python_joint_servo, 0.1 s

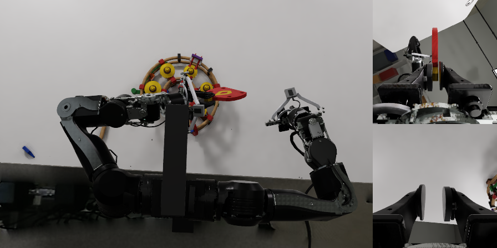R joints 7 67 -22 101 66 2 -53, 287 -306 148, 45 11 -89, -26 97 -1, 25. L joints -64 -31 68 126 -47 -10 47, 273 -65 323, 33 -83 -45, 88 9 47, 10. Camera 10 -17 1560, 15 1 -99, 7 -100 0
right.servo_j([0.116, 1.163, -0.392, 1.756, 1.154, 0.042, -0.928])
right.gripper.move(0.025)
left.servo_j([-1.117, -0.544, 1.190, 2.194, -0.817, -0.177, 0.824])
left.gripper.move(0.010)

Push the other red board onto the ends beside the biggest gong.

right.gripper.move(0.026)
left.servo_j([-1.110, -0.558, 1.201, 2.168, -0.854, -0.176, 0.891])
left.gripper.move(0.000)
